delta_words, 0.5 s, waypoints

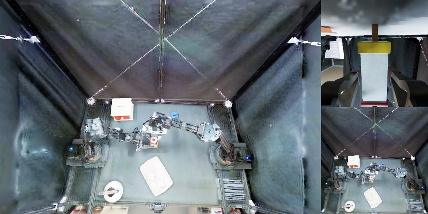R -26 972 245, -4 93 -35, -99 1 15, 36. L -33 1059 243, 98 10 -15, 15 -1 99, 42. Camera 1144, 2 90 44, 100 -2 0

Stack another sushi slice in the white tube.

R right 1 down 1 away 1 cw 1 open 18 L right 0 tipaway 0 close 42
